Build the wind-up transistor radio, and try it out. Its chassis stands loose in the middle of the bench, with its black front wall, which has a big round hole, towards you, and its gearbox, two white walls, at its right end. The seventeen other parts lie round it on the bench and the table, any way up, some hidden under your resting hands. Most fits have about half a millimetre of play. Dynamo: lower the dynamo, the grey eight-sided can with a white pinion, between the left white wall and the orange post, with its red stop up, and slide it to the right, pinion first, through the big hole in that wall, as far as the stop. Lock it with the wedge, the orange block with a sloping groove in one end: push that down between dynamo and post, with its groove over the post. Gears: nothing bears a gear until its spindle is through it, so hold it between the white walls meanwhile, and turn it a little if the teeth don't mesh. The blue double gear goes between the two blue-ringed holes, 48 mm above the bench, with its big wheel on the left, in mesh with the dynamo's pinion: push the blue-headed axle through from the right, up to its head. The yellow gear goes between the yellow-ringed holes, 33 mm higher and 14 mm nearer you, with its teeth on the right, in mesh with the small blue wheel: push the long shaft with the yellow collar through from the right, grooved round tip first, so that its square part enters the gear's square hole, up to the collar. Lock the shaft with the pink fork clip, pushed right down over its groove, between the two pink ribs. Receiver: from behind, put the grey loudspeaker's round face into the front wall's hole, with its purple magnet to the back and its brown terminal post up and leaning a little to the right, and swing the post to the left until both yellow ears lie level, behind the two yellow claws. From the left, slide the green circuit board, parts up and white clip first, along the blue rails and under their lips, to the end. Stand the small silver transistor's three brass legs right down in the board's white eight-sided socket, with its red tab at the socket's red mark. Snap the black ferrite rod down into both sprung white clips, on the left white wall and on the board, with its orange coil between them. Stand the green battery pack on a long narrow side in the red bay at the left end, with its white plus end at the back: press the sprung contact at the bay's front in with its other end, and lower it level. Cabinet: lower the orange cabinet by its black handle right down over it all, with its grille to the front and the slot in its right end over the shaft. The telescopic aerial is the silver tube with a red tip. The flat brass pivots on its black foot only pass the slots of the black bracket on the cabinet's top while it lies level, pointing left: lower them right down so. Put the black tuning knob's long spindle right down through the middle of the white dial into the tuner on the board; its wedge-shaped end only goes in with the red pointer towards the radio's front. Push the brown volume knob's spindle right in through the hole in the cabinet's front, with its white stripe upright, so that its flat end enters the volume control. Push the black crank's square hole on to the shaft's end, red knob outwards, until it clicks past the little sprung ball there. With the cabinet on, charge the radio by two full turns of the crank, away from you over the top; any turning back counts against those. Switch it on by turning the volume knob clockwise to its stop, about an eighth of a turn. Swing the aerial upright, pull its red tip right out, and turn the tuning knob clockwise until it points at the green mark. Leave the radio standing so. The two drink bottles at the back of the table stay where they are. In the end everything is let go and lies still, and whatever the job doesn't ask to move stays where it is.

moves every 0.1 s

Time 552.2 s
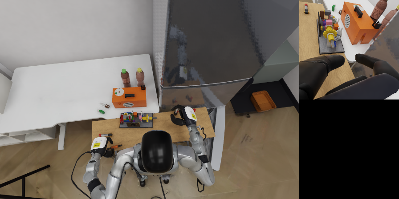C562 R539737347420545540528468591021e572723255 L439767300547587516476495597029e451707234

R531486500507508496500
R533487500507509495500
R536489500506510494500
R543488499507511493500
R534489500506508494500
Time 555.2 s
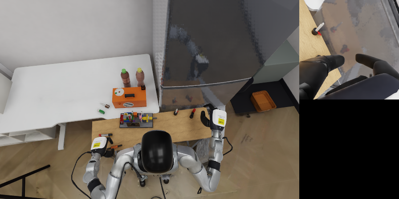C562 R584726348461552576533431564022e572718249 L439767300547587516476495597030e451707234

R501497500
hold
hold
hold
L501506501
L503512501
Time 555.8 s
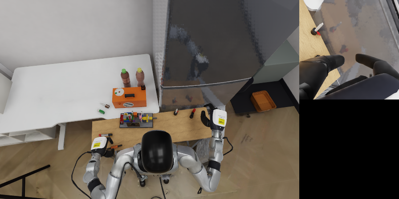C562 R584725348462552576533430564022e572718249 L440768301547587516476495597030e451708234

L503513501
L503512500
L502511500
L503510500
L502509500
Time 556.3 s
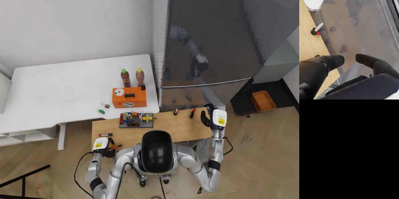C562 R584725348462552576532430564022e572718249 L440772301547587516476496597030e452711235

L502508500
L502508501
L502507500
L502505500
L502502500
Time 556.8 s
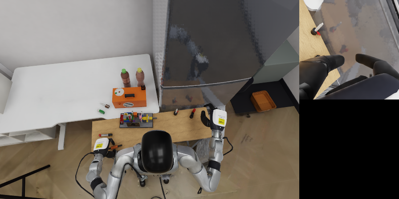C562 R584725348462552576532430564022e572718249 L440775301546587516475496597030e452712236

L502501501
L502500501
L502500501
L502500501
L502500501
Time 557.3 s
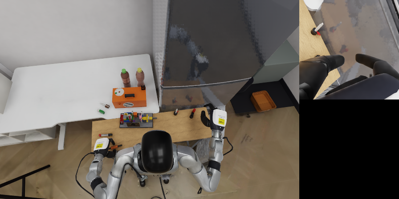C562 R584725348462552576532430564022e572718249 L441775301547587516475496597030e452712236

hold
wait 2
L501500501500500499491
L501501501500500499491
L500501500500500500495
hold
